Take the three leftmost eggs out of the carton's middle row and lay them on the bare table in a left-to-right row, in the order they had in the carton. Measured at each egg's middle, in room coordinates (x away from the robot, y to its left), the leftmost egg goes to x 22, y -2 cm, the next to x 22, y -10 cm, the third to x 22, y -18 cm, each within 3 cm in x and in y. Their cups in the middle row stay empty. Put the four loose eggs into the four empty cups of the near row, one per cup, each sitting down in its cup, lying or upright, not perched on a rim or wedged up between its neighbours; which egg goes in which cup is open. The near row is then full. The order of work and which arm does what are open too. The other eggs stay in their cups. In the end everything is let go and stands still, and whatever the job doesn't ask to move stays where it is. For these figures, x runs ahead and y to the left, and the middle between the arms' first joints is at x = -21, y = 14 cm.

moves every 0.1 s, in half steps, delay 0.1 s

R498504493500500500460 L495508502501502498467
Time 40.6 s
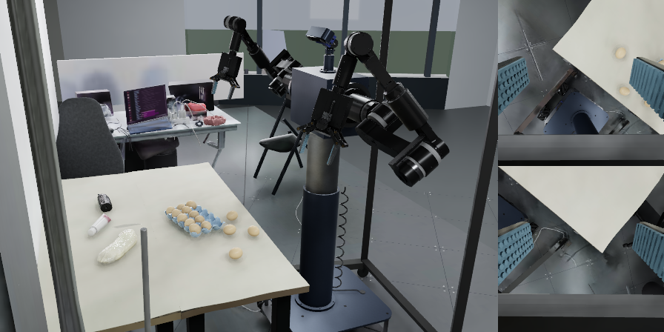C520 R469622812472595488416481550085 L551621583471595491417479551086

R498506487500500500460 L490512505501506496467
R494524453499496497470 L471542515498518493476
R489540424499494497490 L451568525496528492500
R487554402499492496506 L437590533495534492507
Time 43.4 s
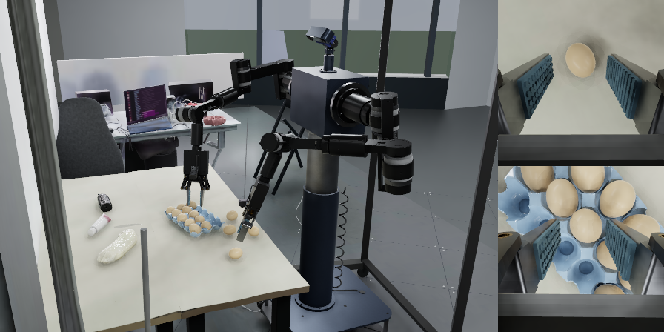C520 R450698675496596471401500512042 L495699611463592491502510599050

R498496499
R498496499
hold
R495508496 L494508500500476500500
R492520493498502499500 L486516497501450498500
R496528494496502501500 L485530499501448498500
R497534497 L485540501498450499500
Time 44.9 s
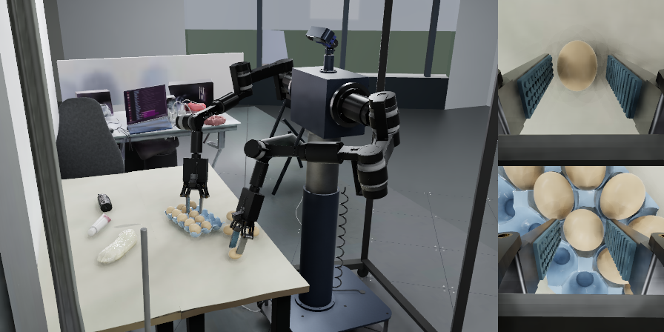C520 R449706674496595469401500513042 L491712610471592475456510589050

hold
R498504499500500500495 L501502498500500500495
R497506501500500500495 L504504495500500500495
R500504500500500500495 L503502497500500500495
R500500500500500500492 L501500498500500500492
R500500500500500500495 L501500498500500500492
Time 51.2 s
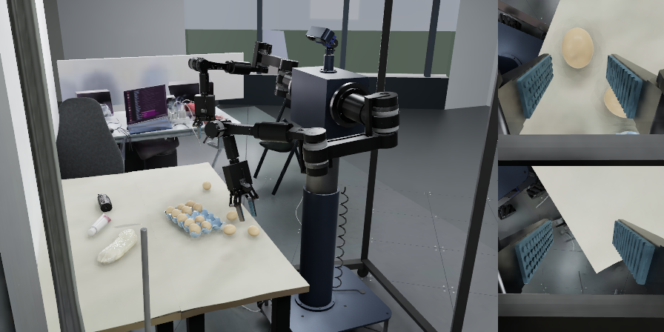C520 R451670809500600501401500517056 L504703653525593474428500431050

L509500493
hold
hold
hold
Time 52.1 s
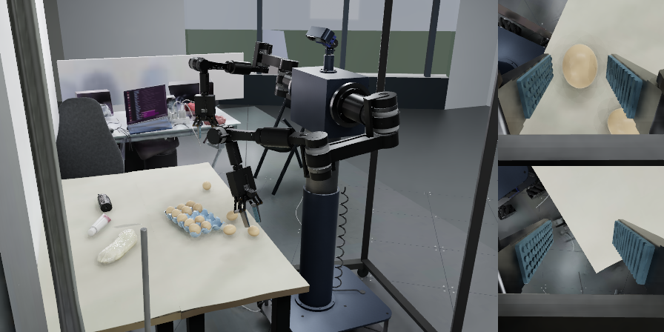C520 R451670809500600500401500517056 L507709650526593473429499430050

L501522498
L500510500
hold
hold
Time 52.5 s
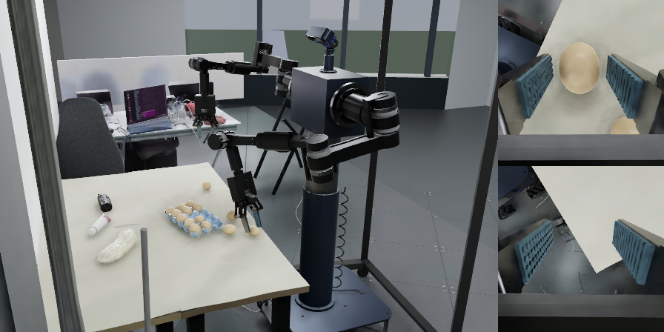C520 R451670809500600500401500517056 L507712650526593473429499430050

hold
L500500500500500500495
L500500500500500500495
L500500500500500500495
L500500500500500500494
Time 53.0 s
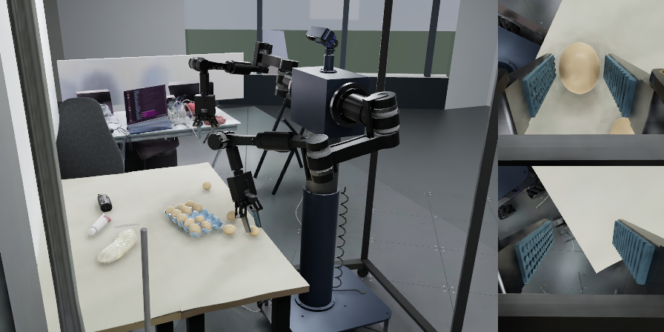C520 R451670809500600500401500517056 L507712650526593473429499430045

L500500500500500500495
L500500500500500500494
L500500500500500500494
L500500500500500500495
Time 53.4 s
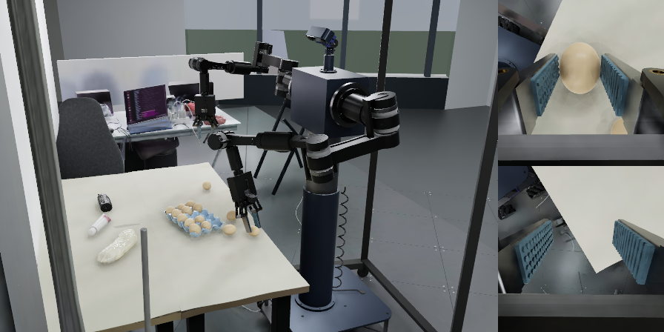C520 R451670809500600500401500517056 L507712650526593473429499430038

L500500500500500500494
L500500500500500500507
hold
L500492500
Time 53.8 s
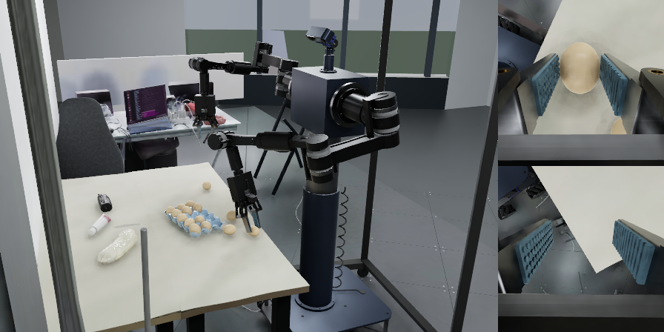C520 R451670809500600500401500517056 L507712650526593473429499430038

L500484500
L494456504502502501500
L489432507504506501500
L454440526515522505500
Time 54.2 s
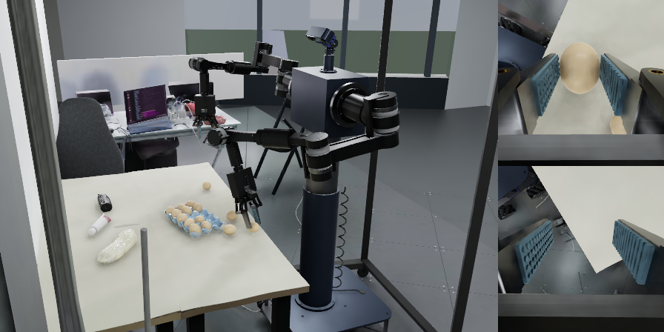C520 R451670809500600500401500517056 L507704651525593474428500431038

L424452547528536510500
L401476562532548516500
L382492572535556521500
L382498574534558523500
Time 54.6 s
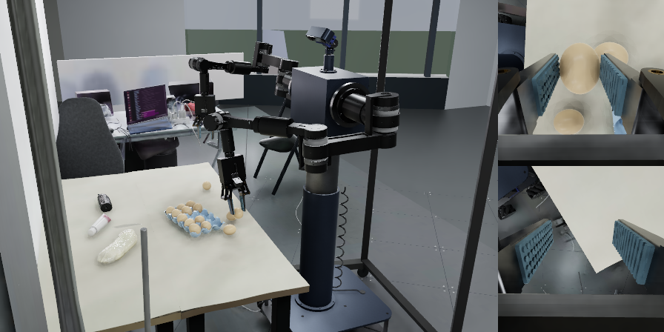C520 R451670809500600500401500517056 L486698663508599491407504463038

L381498576531558526500
L389498571526554528500
L400500564521548529500
L436500541512530519500
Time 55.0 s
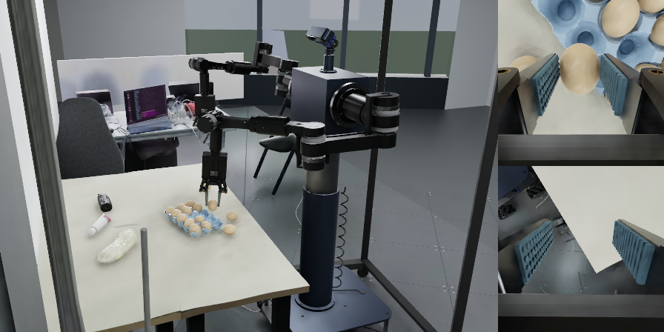C520 R451670809500600500401500517056 L461697678487598512401486505038

L469500521507512509500
L488500509503506503500
hold
hold
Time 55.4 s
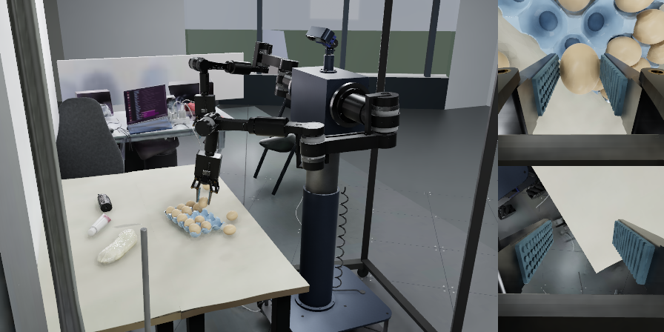C520 R451670809500600500401500517056 L457697681484597516402482510038

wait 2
L501512503
L500524500
L500534500
L500540500
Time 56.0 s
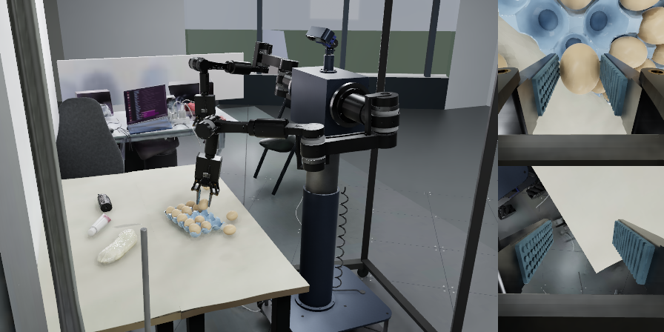C520 R451670809500600500401500517056 L457702681484597516402482510038

L502532501
L502522501
L500510500
hold
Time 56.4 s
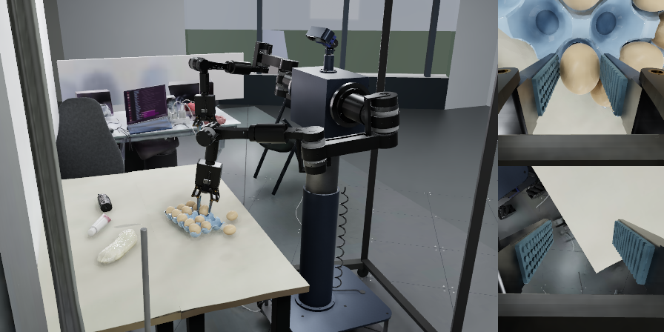C520 R451670809500600500401500517056 L458707681484597516402483510038

hold
hold
L500500500500498500514
L500498500500498500508
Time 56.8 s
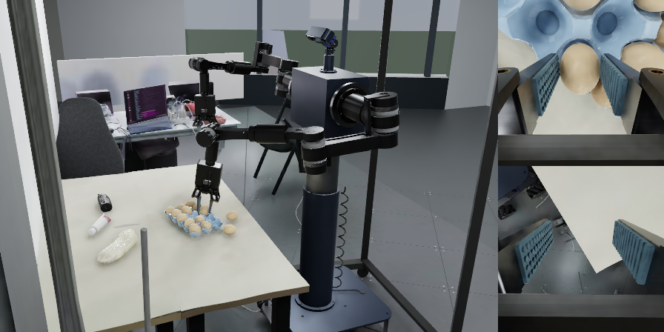C520 R451670809500600500401500517056 L458707681484597516402483510040

L500490500500500500505
L500482500
L499470485496500499500
L496458469492500499500
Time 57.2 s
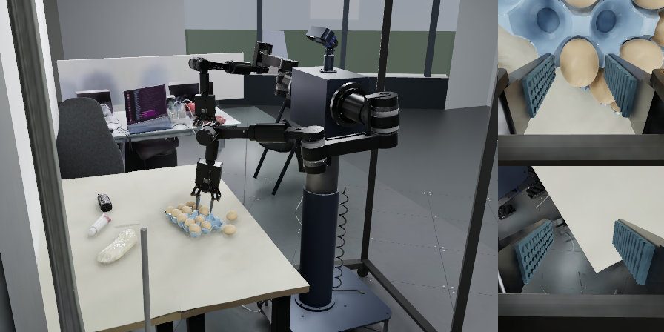C520 R451670809500600500401500517056 L458704680485598515402483511046

L492472440485500499500
L489490413479500499500
L492498435485498499500
L497500467492498499500
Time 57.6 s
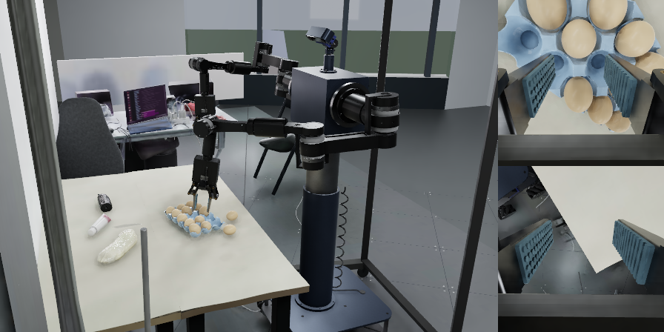C520 R451670809500600500401500517056 L456700665486599504402485512046

L498500482
hold
hold
hold
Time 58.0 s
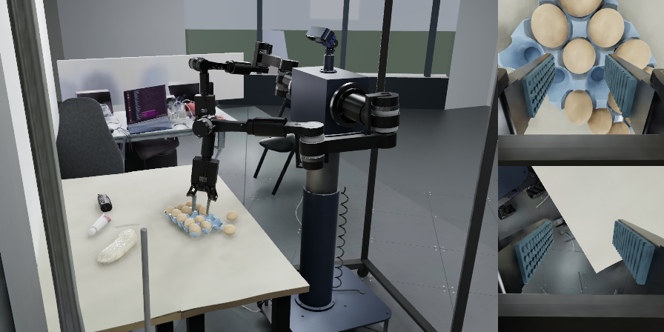C520 R451670809500600500401500517056 L456700664486599502402486513046

hold
L498510499
L497518497
L497526497
L496532499
L497524501
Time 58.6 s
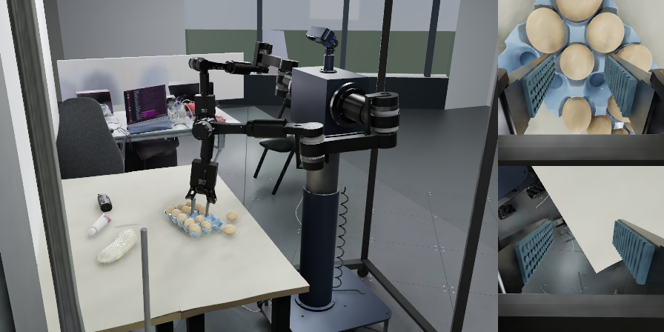C520 R451670809500600500401500517056 L455704663486599502402485512046

L500518500
L500510500
hold
hold
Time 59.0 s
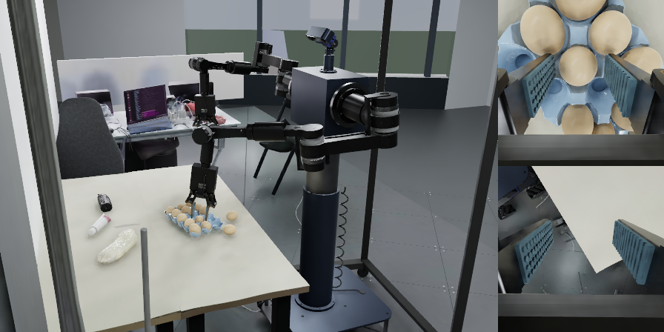C520 R451670809500600500401500517056 L455707663486599502402485512046

hold
L501502503500500500495
L503506503500500500495
L501506503500500500492
L500502500500500500492
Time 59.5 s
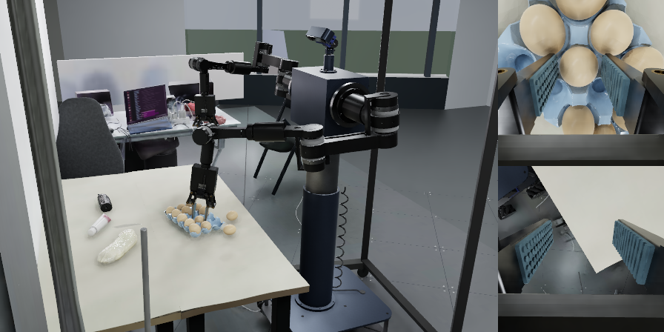C520 R451670809500600500401500517056 L455708664486599502402486513039

L500500500500500500492
L500500500500500500492
L502500501500500500495
L502500501500500500495
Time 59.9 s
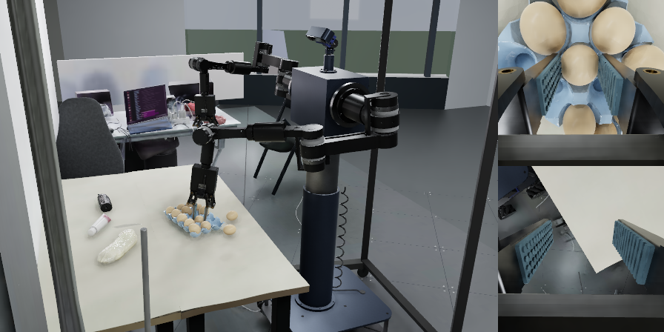C520 R451670809500600500401500517056 L455708664485599502402485513034

L500500500500500500506
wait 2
L500494500
L500488500
L499464504
L501442504502498501500
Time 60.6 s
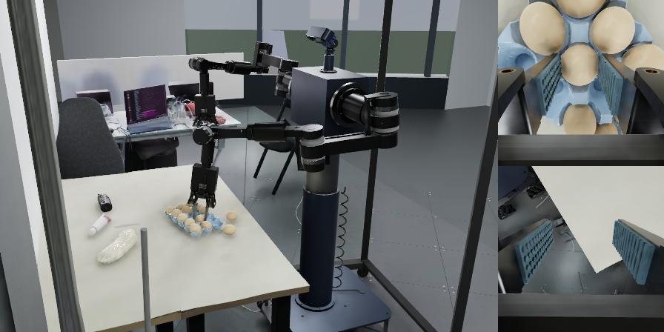C520 R451670809500600500401500517056 L455705664486599502402486513034

L501436532509492503500
L503440556516486504500
L505462587526482505500
L507484615533478508500
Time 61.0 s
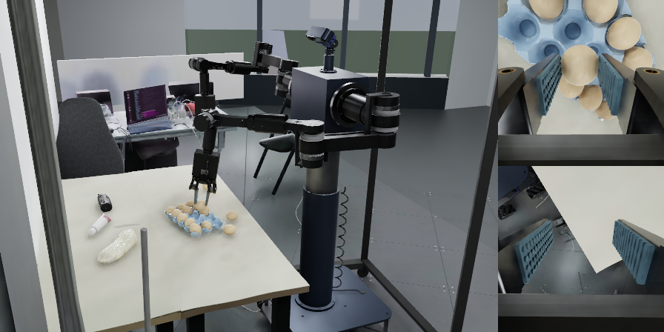C520 R451670809500600500401500517056 L455692677482598512402482500034

L511496623536476507500
L510498625537476505500
L509498627537476503500
L510500625537476503500
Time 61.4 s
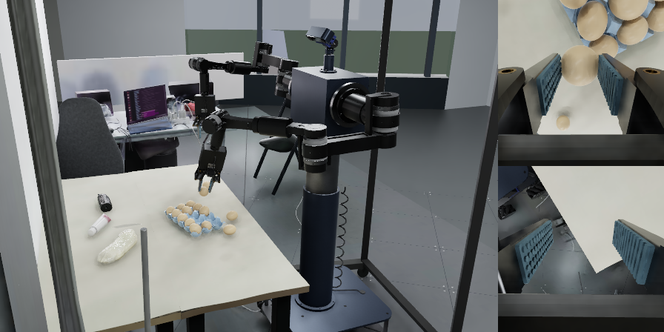C520 R451670809500600500401500517056 L457691704474590535405482476034

L511504627538478501500
L510506625539478499500
L510524619537480497500
L510540612533484497500
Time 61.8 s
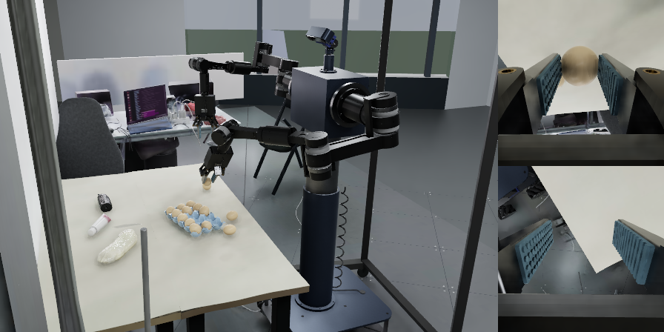C520 R451670809500600500401500517056 L459694730466577554411492456034

L511558583525488496500
L508570548516494497500
L504562523507498498500
L502554507
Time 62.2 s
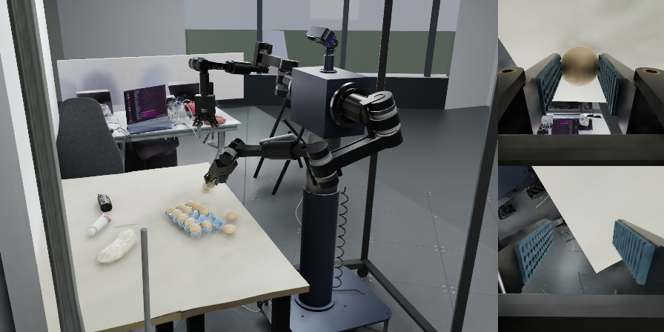C520 R451670809500600500401500517056 L460708741465571561414500449034

L501532503
L502514501
L500506500
hold
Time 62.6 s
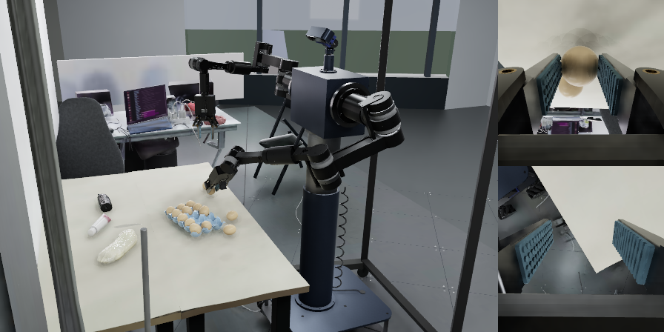C520 R451670809500600500401500517056 L461711742465571561414500450034

hold
hold
hold
L500498500500500500518
L500496500500500500518
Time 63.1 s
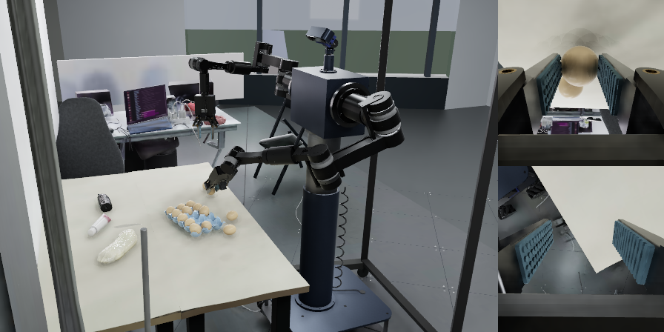C520 R451670809500600500401500517056 L461711742465571561414500450037

L500490500500500500514
L500486500
L503466492495502502500
L505448485492506505500
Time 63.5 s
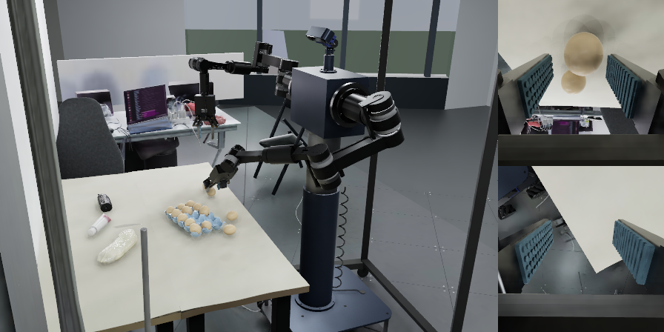C520 R451670809500600500401500517056 L462707743465571561413500450050

L515462459474520514500
L526482433459530519500
L534490419449542522500
L537498409443548522500
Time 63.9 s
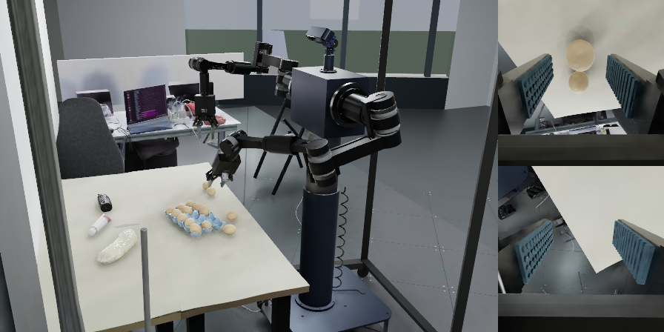C520 R451670809500600500401500517056 L467702731467582548406477474050

L537500405443550518500
L537500405444554514500
L538500407445554510500
L540500408447554506500
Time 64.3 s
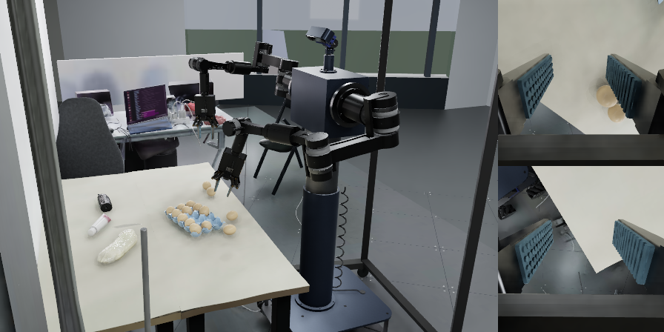C520 R451670809500600500401500517056 L476703710472593522410466527050

L540498408447556500500
L538498407448556496500
L536498417453552494500
L531500426458546493500
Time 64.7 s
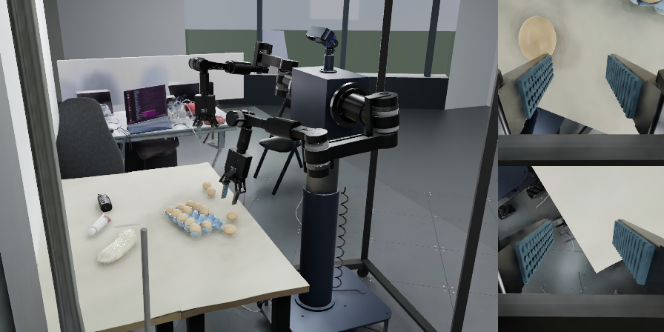C520 R451670809500600500401500517056 L484703690478597496432487572050

L521500452474528495500
L511500476489512496500
L503500491494504498500
hold
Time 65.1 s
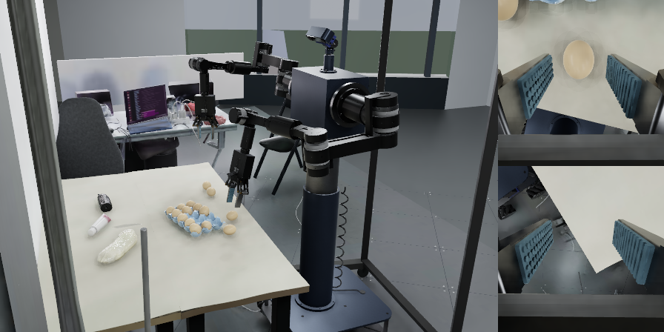C520 R451670809500600500401500517056 L487702684479597486443499582050

hold
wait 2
L497514497
L494528494
L496538494
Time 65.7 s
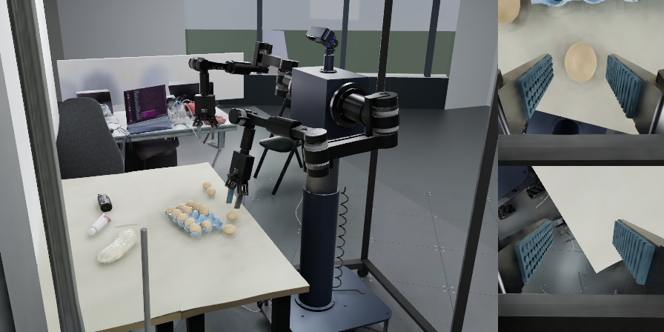C520 R451670809500600500401500517056 L486705683479597486443499582050

L497544497
L498534499
L498524499
L500512500
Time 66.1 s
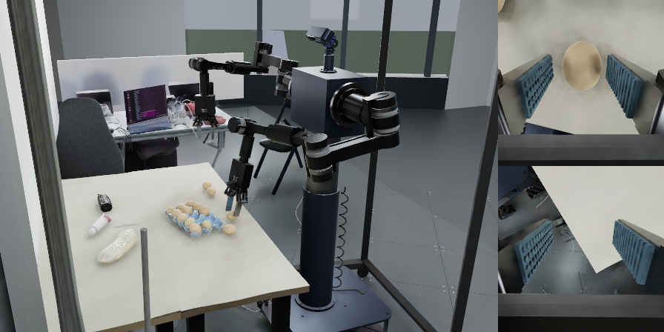C520 R451670809500600500401500517056 L486712682479597486443499582050

hold
hold
hold
L500500500500500500495
L499500502500500500495
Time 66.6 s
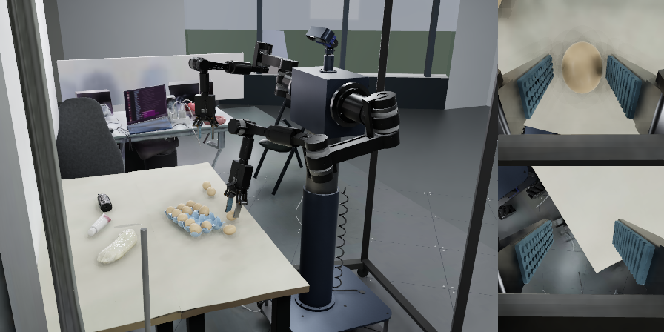C520 R451670809500600500401500517056 L486712682479597486443499582049

L500500500500500500494
L500500500500500500494
L500500500500500500494
L500500500500500500494
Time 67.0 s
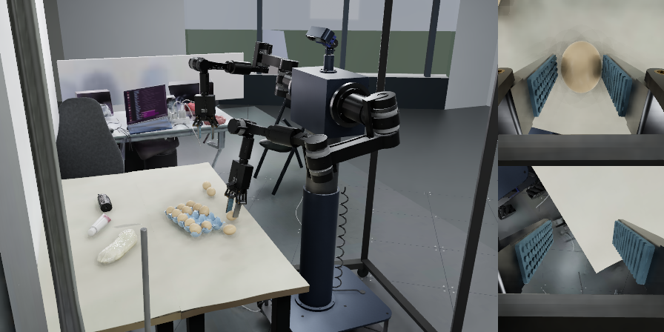C520 R451670809500600500401500517056 L486712682479597486443499582039

L500500500500500500494
L500500500500500500495
L500500500500500500495
L500494500500500500507
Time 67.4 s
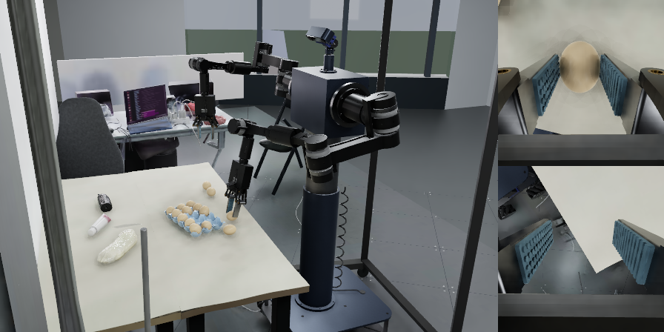C520 R451670809500600500401500517056 L486712682479597486443499582038

L500488500
L498462499
L496440499503498499500
L484438492513484498500
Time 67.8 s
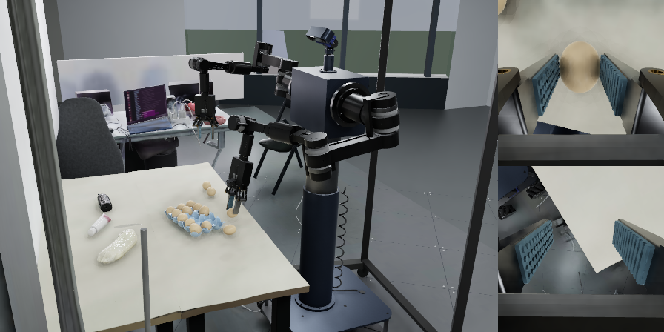C520 R451670809500600500401500517056 L486705683479597487442499582038

L472442483522470497500
L458464474532456493500
L446486468538444488500
L444496467540440485500
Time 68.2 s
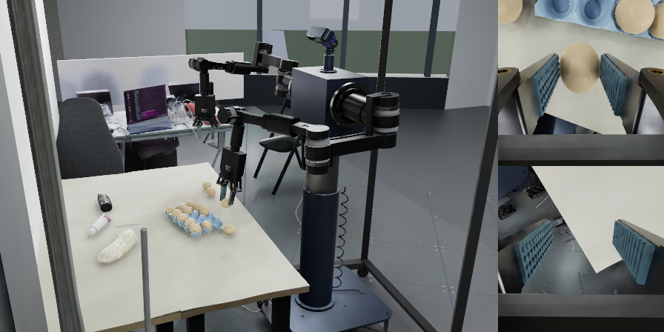C520 R451670809500600500401500517056 L477697678486599503420487558038

L442498466539440480500
L449498471533446480500
L456500475528452480500
L474500489518472485500
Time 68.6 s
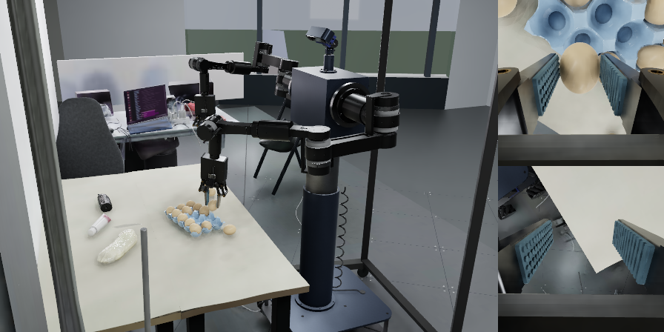C520 R451670809500600500401500517056 L465696672494597525402490517038

L488500493509486493500
L496500501503496497500
hold
hold
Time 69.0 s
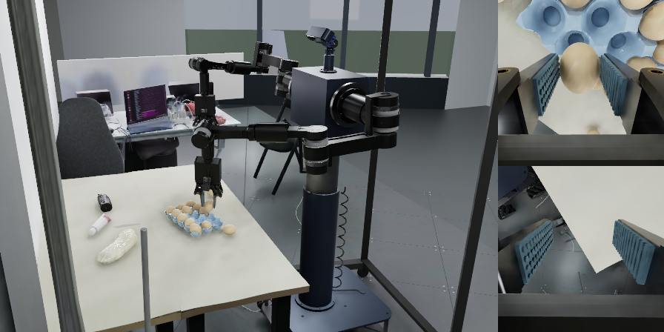C520 R451670809500600500401500517056 L464697671496596528401493510038

hold
hold
L504514501
L506528502500498500500
L506538502
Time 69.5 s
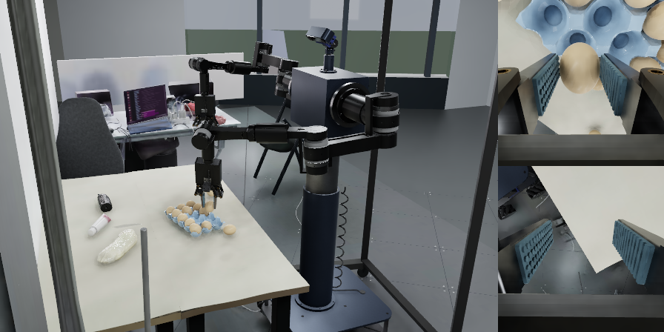C520 R451670809500600500401500517056 L465699672496596528401493511038

L504544501
L503536503
L501526503
L500512500
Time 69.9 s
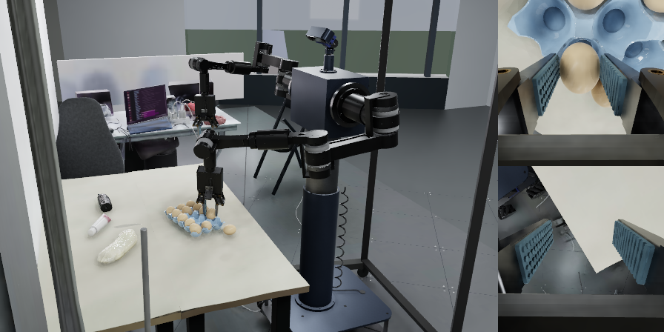C520 R451670809500600500401500517056 L465707672496596528401493510038

hold
hold
hold
L500500500500500500514
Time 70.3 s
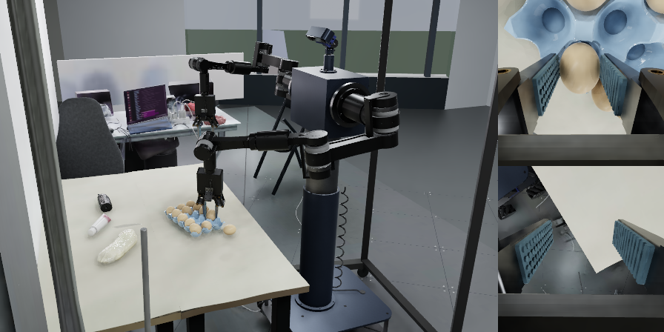C520 R451670809500600500401500517056 L465707672496596528401493510038

L500498500500500500508
L500492500500500500505
L500484500
L498474482493500502500
